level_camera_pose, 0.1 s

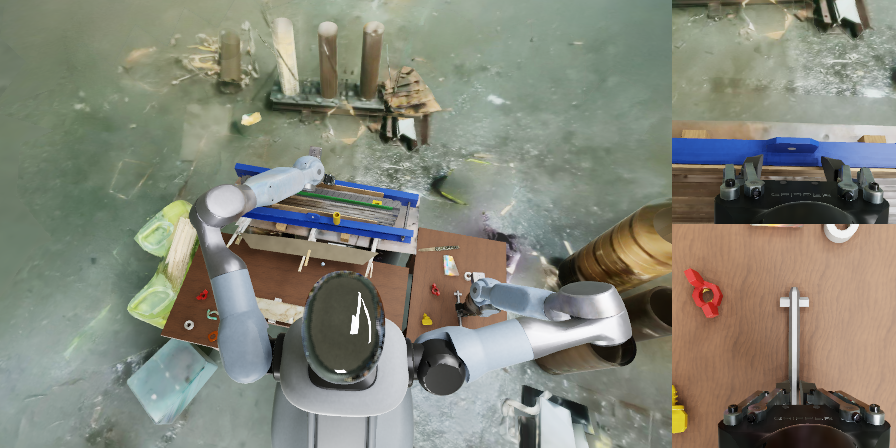R 454 1361 318, 0 100 0, 100 0 -8, 11. L -66 1163 806, 12 88 47, 98 -2 -22, 62. Camera 1794, -1 88 47, 100 2 0
R614840330500600500600500492011 L484791452512588547598498478062

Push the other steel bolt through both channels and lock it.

R614840330500600500600500492000 L483785451512587548598499479067
